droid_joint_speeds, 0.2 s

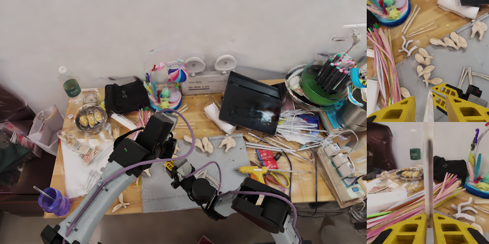R joints 57 120 45 74 18 0, 321 81 130, 78 62 -1, 62 -78 0, 5. L joints -37 91 98 -61 -9 -10, 330 86 288, 56 -24 -80, -41 -91 -2, 29. Camera -49 50 1061, 50 -3 -87, -6 -100 0

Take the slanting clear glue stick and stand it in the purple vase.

[0.02, 0.00, 0.01, 0.00, 0.03, 0.00, 1.00, 0.01, 0.01, 0.01, 0.00, 0.00, 0.00, 0.68]
